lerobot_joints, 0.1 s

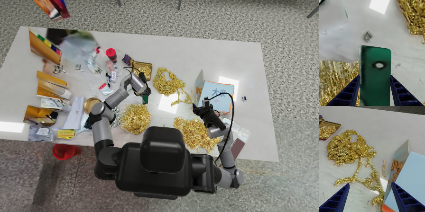R joints 5 -45 -10 -133 -49 54 -87, 426 -267 210, 81 31 -50, 35 -94 -1, 71. L joints -69 40 -47 -75 66 86 36, 480 127 129, 16 -9 -98, 17 -98 12, 48. Camera 58 -12 1209, 30 2 -95, 8 -100 1
{"right_j1.pos": 4.8, "right_j2.pos": -45.1, "right_j3.pos": -9.8, "right_j4.pos": -132.7, "right_j5.pos": -49.3, "right_j6.pos": 54.3, "right_j7.pos": -87.4, "right_grip.pos": 68, "left_j1.pos": -69.0, "left_j2.pos": 40.0, "left_j3.pos": -47.4, "left_j4.pos": -74.6, "left_j5.pos": 66.5, "left_j6.pos": 86.4, "left_j7.pos": 35.7, "left_grip.pos": 46}

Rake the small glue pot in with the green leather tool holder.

{"right_j1.pos": 6.4, "right_j2.pos": -42.9, "right_j3.pos": -6.9, "right_j4.pos": -135.3, "right_j5.pos": -48.5, "right_j6.pos": 51.4, "right_j7.pos": -89.5, "right_grip.pos": 67, "left_j1.pos": -71.3, "left_j2.pos": 37.4, "left_j3.pos": -47.0, "left_j4.pos": -72.2, "left_j5.pos": 66.8, "left_j6.pos": 89.7, "left_j7.pos": 29.6, "left_grip.pos": 3}
